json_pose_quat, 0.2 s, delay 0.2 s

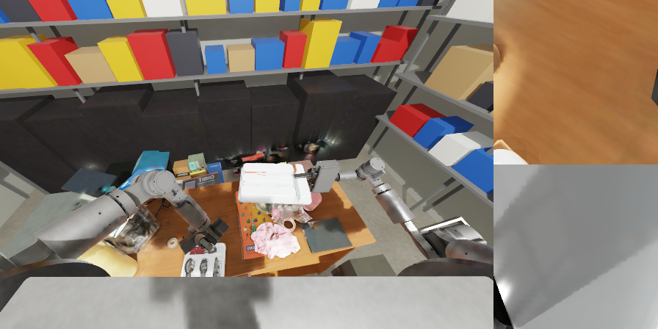R 526 -206 416, -9 100 0, -7 0 -100, 37. L 430 327 73, 46 49 -74, 69 -72 -5, 96. Base. Camera 58 2 1006, 69 2 -72, 0 -100 -2
{"right": {"position": [0.526, -0.206, 0.416], "rotation": [0.706, -0.706, -0.005, 0.057], "gripper": 0.037}, "left": {"position": [0.430, 0.327, 0.073], "rotation": [0.157, -0.868, -0.337, -0.328], "gripper": 0.096}, "base": [0.000, 0.000, 0.000]}

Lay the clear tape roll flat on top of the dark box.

{"right": {"rotation": [0.706, -0.706, -0.004, 0.057], "gripper": 0.020}, "left": {"position": [0.394, 0.374, 0.083], "rotation": [0.256, -0.740, -0.515, -0.350]}, "base": [0.000, 0.000, -0.001]}
